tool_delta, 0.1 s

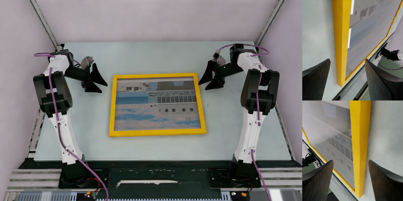R 244 887 607, -73 67 12, 68 74 -2, 57. L -248 877 592, 77 62 11, 62 -78 10, 57. Camera 946, -1 86 50, 100 1 0

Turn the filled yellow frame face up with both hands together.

R499482457493504498503 L510505459514507512503
